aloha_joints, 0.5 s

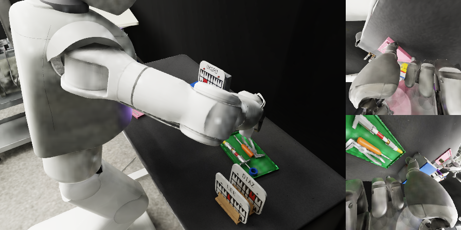R joints 87 -55 -20 83 -87 5 -3, 494 -243 113, -5 20 -98, -100 3 5, 77, tips -62 -49 201, -60 -140 200, -30 -74 98, -9 -79 96, 11 -86 85. L joints 94 -61 -83 89 -55 -56 21, 257 353 10, 4 -42 -91, 98 17 -3, 62, tips -59 58 199, -57 133 200, -25 80 101, -5 81 94, 14 86 83. Camera -126 -782 819, 40 66 -63, 86 -52 0
[1.637, -1.057, -1.444, 1.558, -0.960, -0.979, 0.373, 0.66, -0.059, 0.058, 0.199, -0.057, 0.133, 0.200, -0.025, 0.080, 0.101, -0.005, 0.081, 0.094, 0.014, 0.086, 0.083, 1.513, -0.968, -0.353, 1.446, -1.521, 0.094, -0.048, 0.82, -0.062, -0.049, 0.201, -0.060, -0.140, 0.200, -0.030, -0.074, 0.098, -0.009, -0.079, 0.096, 0.011, -0.086, 0.085]

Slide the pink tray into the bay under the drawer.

[1.645, -1.015, -1.451, 1.604, -0.971, -1.005, 0.295, 0.69, -0.059, 0.058, 0.199, -0.057, 0.132, 0.200, -0.025, 0.080, 0.101, -0.005, 0.081, 0.094, 0.014, 0.086, 0.083, 1.530, -0.942, -0.344, 1.473, -1.533, 0.091, -0.104, 0.85, -0.062, -0.049, 0.201, -0.059, -0.140, 0.200, -0.030, -0.074, 0.098, -0.009, -0.079, 0.096, 0.011, -0.086, 0.085]
